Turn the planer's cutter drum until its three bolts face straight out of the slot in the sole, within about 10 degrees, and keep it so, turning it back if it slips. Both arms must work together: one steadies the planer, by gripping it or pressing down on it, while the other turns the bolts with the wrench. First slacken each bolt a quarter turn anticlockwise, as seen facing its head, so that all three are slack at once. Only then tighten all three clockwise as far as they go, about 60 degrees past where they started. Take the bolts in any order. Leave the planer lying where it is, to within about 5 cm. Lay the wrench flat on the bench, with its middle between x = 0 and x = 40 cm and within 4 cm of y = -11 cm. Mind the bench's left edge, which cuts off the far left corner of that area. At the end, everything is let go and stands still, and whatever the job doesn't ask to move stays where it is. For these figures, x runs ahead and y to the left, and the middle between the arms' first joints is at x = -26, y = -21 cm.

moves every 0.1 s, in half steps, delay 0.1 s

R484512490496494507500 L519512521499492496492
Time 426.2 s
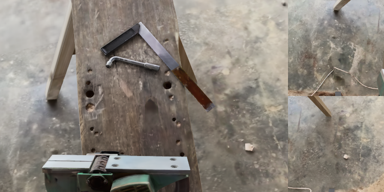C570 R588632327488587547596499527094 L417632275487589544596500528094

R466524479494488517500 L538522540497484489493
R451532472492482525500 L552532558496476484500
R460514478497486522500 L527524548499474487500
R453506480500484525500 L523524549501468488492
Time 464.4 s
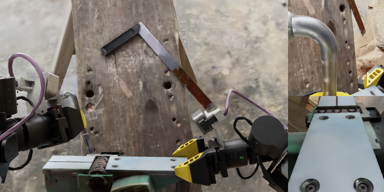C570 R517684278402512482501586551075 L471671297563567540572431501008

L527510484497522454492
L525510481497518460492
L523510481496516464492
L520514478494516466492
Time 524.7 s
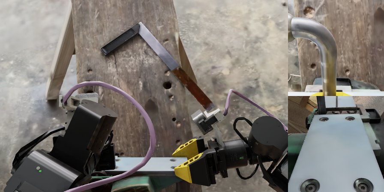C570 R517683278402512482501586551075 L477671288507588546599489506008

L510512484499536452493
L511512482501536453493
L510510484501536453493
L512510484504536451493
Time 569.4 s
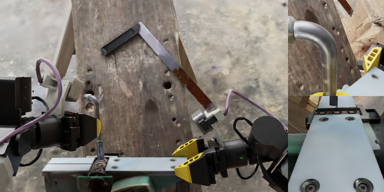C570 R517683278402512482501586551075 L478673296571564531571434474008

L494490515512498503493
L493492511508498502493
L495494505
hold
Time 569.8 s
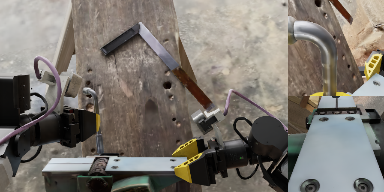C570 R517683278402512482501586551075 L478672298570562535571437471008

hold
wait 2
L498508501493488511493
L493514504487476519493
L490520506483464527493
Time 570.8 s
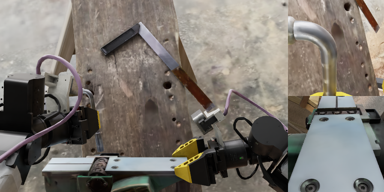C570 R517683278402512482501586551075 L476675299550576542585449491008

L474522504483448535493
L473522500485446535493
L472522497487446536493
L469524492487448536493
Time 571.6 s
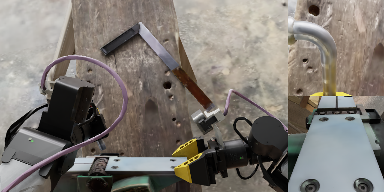C570 R517683278402512482501586551075 L473677299508588548591474532008

L481526477491478520493
L485526478491480518493
L486524482492486517493
L485524484490490514493
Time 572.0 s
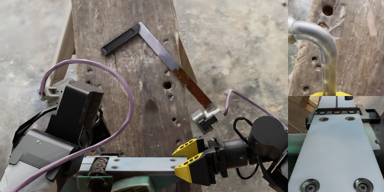C570 R517683278402512482501586551075 L472677298500588547589479540008

L487524486491494512492
L489524487491496510492
L491522487491496510493
L491522487491498510493
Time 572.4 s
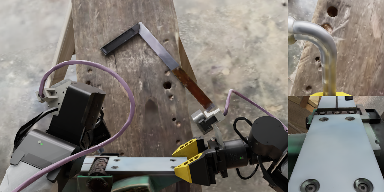C570 R517683278402512482501586551075 L471678297497588547588480542008

L493522488491498510492
L494518490492500506493
L496510493
L497506495
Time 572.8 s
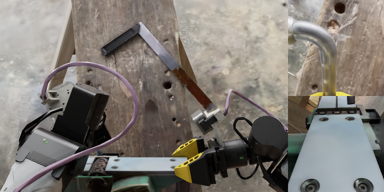C570 R517683278402512482501586551075 L470680296494589544589485543008

L499504498
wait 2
L501506494
L500510490498500500493
L501512486
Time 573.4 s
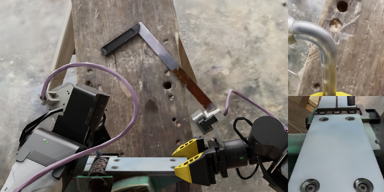C570 R517683278402512482501586551075 L470681296493590543589486544008

L504508484
L505502487
L508500485
L508500485
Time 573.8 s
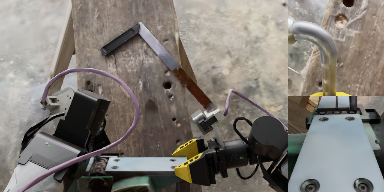C570 R517683278402512482501586551075 L469683294492590543589487545008

L508502483
L507506481495504497492
L508510477493504496492
L506518467484506496492
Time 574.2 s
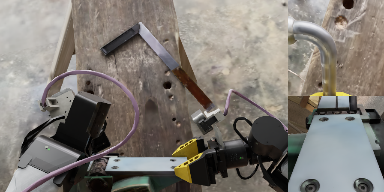C570 R517683278402512482501586551075 L469682294491589544588486545008

L505524456478508499492
L521522458479508493492
L534520463481510485492
L549514469484512480492
L561512472486512474492
L561512472486512474492
L566512473484522480492
L572512476485530486492
L570516474482540498492
L560522467478548507492
L542524465473550518492
L519524464473548526492
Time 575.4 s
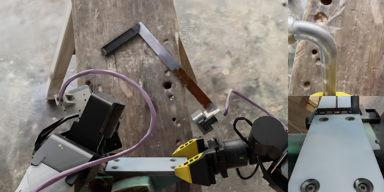C570 R517683278402512482501586551075 L476682295495589546594489533008

L509518471479540528492
L499510479486532525492
L496512476485524519492
L494514474484516515492
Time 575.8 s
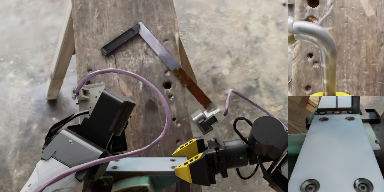C570 R517683278402512482501586551075 L478682296493589546598498518008

L496512476485512511492
L494514476485510511492
L494512476485508509492
L494512476485508509492
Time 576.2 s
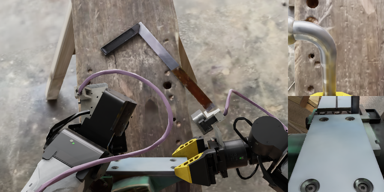C570 R517683278402512482501586551075 L478682296493589546599500515008

L494512476486506507492
L492512475488504507493
L493512478488502505493
L493512478489502503493
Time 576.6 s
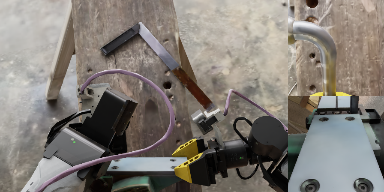C570 R517683278402512482501586551075 L478682296492589545599502513008

L493512478489502503493
L493514478489500503493
L497506495493500502493
L501500511496498501493
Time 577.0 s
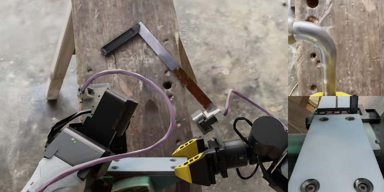C570 R517683278402512482501586551075 L478681296492589545599503512008

L498496516497492497493
L491490520500484490493
L482488514506474483493
L475486510508466477493
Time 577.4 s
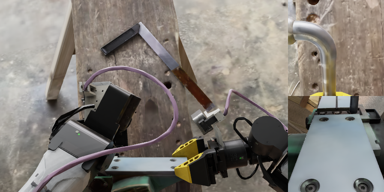C570 R517683278402512482501586551075 L478682296489591541599506513008

L471486507511460472493
L472482505514458468493
L472480504516458467493
L474480504516458467493
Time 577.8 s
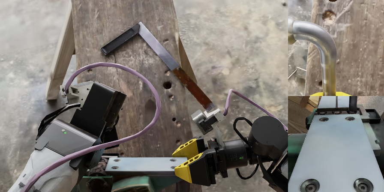C570 R517683278402512482501586551075 L472682295489592539596499529008

L485482509515468473493
L493484511515478481493
L498486508514486487493
L501488504513490489493
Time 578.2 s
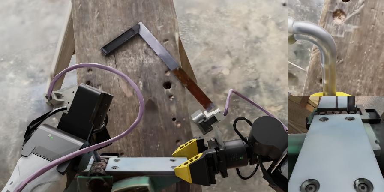C570 R517683278402512482501586551075 L470682294492592539591491540008

L502492500513490491493
L503496497511492490493
L501498494510492492493
L502500490508494492493
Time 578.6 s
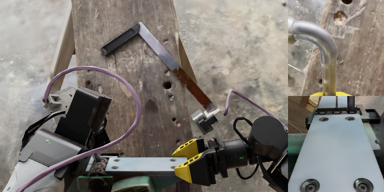C570 R517683278402512482501586551075 L469682294492591541590489542008

L502502490506496493493
L504502491504496493493
L503506486501498496493
L502510482497498495493
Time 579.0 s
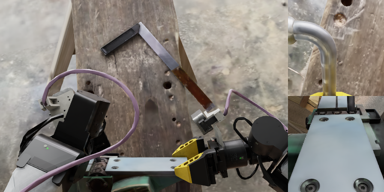C570 R517683278402512482501586551075 L469682294492590543589487543008

L503518472491500496493
L501524463484502498493
L515522465485502492493
L528520468485504486493
L544516472489504479493
L555514477490506475493
L555512477490506473493
L561514480489516479493
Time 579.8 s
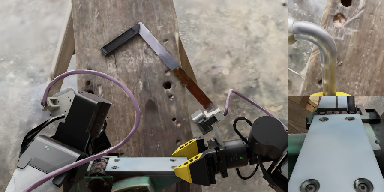C570 R517683278402512482501586551075 L470682294492590544589487543008

L562514482489524485493
L562516480486536497493
L557520477482544506493
L543520478483544512492
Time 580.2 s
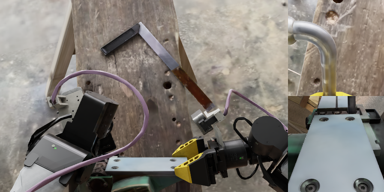C570 R517683278402512482501586551075 L473682294492590543593491535008

L533520473481544518492
L523514483488534516492
L513508491492526515493
L507508489494514509492
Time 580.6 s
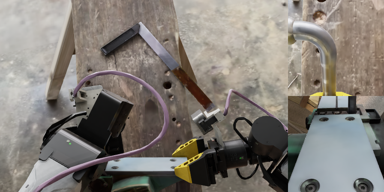C570 R517683278402512482501586551075 L476682295491590543598502517008

L501508488493508504492
L499508487493504502493
L499508489494502501493
L499508489494500501493
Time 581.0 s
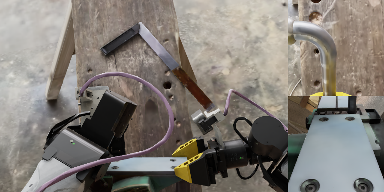C570 R517683278402512482501586551075 L477682295490590543599504513008

L499508489494500501493
L499508489494500499493
L499508489
L498510485493508486493
L496512483494516474493
L500514482495522462493
L500514482496526456493
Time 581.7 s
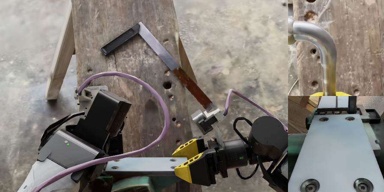C570 R517683278402512482501586551075 L477682295498590544600498509008

L505514481496530456493
L505512479496532456493
L507512479498532456493
L507512479499532454493
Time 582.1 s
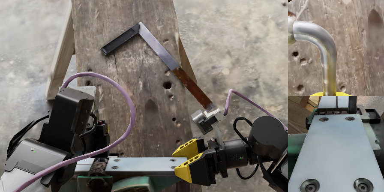C570 R517683278402512482501586551075 L477682295524587543597475497008

L507510481501532455493
L507510481501532455493
L507510481503532455493
L508508483503532455493
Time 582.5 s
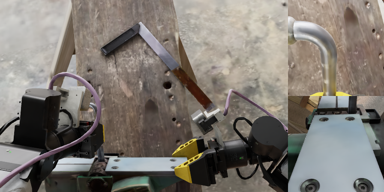C570 R517683278402512482501586551075 L477682295548578540587454485008

L508506483503532453493
L508506485503532453493
L508504485506530452493
L505504487506530452493
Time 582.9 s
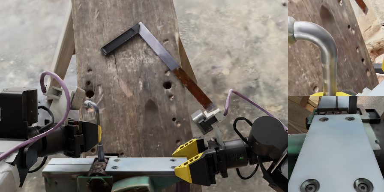C570 R517683278402512482501586551075 L477682295570564533572436473008

L505504487506526458493
L505502487507524465493
L505502489508522469493
L502502490507520471493
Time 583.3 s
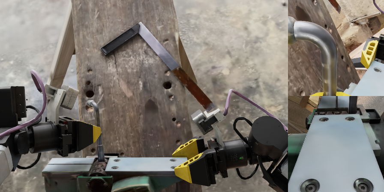C570 R517683278402512482501586551075 L477682295585547525553423464008

L502504490505520470493
L500502490507518471493
L500502490507512481493
L500500500500500500493
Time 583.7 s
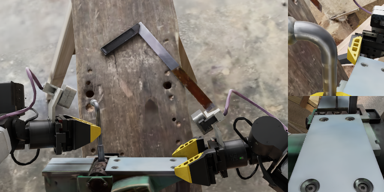C570 R517683278402512482501586551075 L478682295593533518538417459008

L500500500500500500493
hold
hold
L498498501503490513493
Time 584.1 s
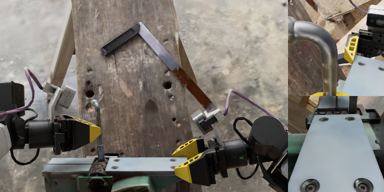C570 R517683278402512482501586551075 L478682295593532517536417458008

L496494501506482524493
L496494501505476536493
L497498505500472541493
L492490525493476527493
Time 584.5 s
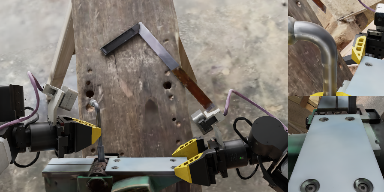C570 R517683278402512482501586551075 L478681294588542523548424456008

L490482541492482515493
L489470553497488503493
L489460563504492501493
L490456557511494499493
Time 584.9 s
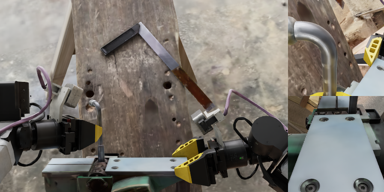C570 R517683278402512482501586551075 L478683295582553522558425467008

L491454553519494497493
L493454546524494496492
L491460543526496496492
L493458544528496496492
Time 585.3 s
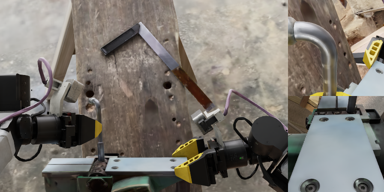C570 R517683278402512482501586551075 L478682297581555520558424472008

L493458546528496496492
L493460544528496496492
L494462542528498496492
L496468532525498498493
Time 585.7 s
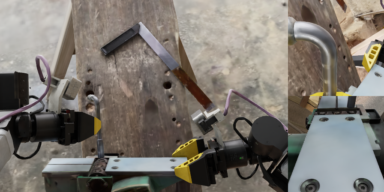C570 R517683278402512482501586551075 L477681299581554523558424471008

L498474524521500499492
L500482516516500500492
L499492512510500500492
L501500506
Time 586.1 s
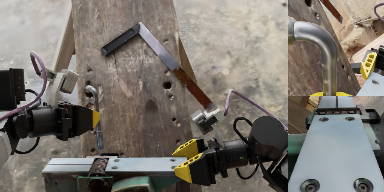C570 R517683278402512482501586551075 L477677302582551528558426465008

hold
L500504500
L501506496
L501506496
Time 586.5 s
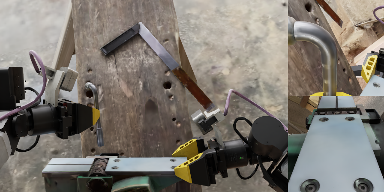C570 R517683278402512482501586551075 L477677303581550529558427464008

L501506496
L501506496
L499506496
L501506496
L501506496
L501504496
L499504496
L500504498
L500504498
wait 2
R500502500500500500520 L499504504490498514492
R500502500500500500520 L498508510485494529492
R500502500502500500514 L495508519478490540492
L496508524476488546493
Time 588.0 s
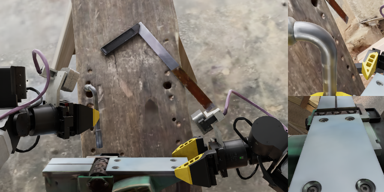C570 R517683278402512482502587549093 L477678303577557528563430468008

R500502500506500501500 L492516523472486549493
L487528518467484552493
L484536517464482553493
L480534514466482555493
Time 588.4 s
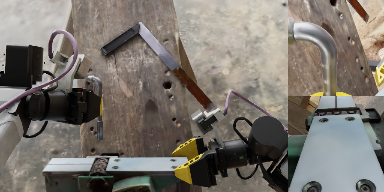C570 R517683278402512482501587549094 L478676307562575524578443475008

L479534511466480555493
L479536511466480555493
L477544511466480555493
L477552509467482558493
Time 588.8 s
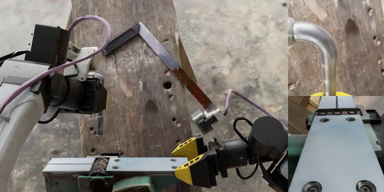C570 R517683278402512482501586551094 L478679310541590517591461487008

L474562506467482558493
L474568506467482558493
L473570508469482558493
L471572507469482558493
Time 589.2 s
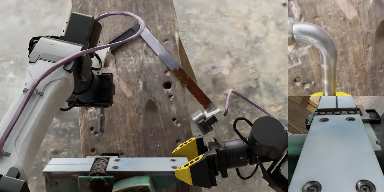C570 R517683278402512482501586551094 L478687313517598505598483496008

L473570502473484553493
L472568497476486548493
L471564493480488540493
L473562493483490535493
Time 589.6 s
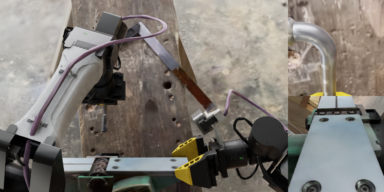C570 R517683278402512482501586551094 L478698316498600495600502503008

R516500504 L477558494489492526493
R530498505500498498500 L481554493493496521493
R542494506500496498500 L483538494494498515493
R544488505502492499500 L485530494495498513493
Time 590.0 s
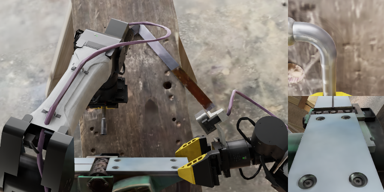C570 R519684279402513484503586550094 L476704316490599492599510506008

R543486502501486496500 L485526492495500513521
R541490502498482493500 L486524490493500513521
R534482511495478488500 L484502488493500513517
R528472519491472485500 L486480488493500513500
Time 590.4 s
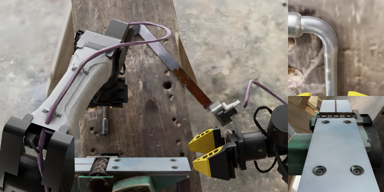C570 R526680283402513483502584554094 L476705316490599492599511506028

R524462527490470481500 L492450492495500511500
R528466521485466478500 L499426498502500509500
R529486499479472478500 L504414501506500508500
R526490486479478485500 L505410497509500506500
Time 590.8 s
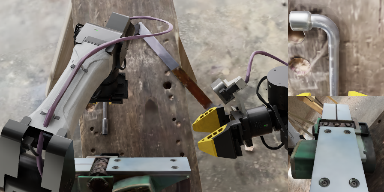C570 R527674291405520476502581558094 L476699317488599493599512506028

R522494477482484491500 L502406499511500505500
R518498469483488496500 L499424496509498504500
R513496474484490500500 L497428495509498504500
R508490483489492503500 L497436497507498504500
